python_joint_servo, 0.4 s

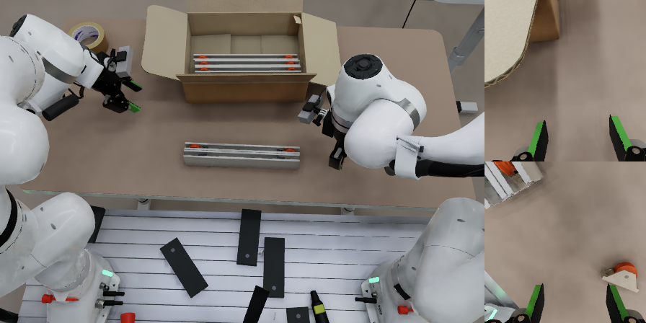R joints 67 -32 -37 -158 -26 123 -10, 296 -251 55, -5 -9 -99, 88 -48 0, 67. L joints 42 -9 -41 -143 -54 127 126, 452 304 54, 4 -56 -83, -100 -7 0, 66. Camera -196 -9 1026, 43 1 -90, 4 -100 0
right.servo_j([1.165, -0.552, -0.648, -2.755, -0.462, 2.153, -0.172])
right.gripper.move(0.067)
left.servo_j([0.731, -0.154, -0.716, -2.503, -0.939, 2.209, 2.203])
left.gripper.move(0.066)

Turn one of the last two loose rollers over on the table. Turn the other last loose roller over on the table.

right.servo_j([1.141, -0.456, -0.678, -2.661, -0.417, 2.079, -0.111])
right.gripper.move(0.066)
left.servo_j([0.787, 0.028, -0.678, -2.344, -0.829, 2.206, 2.184])
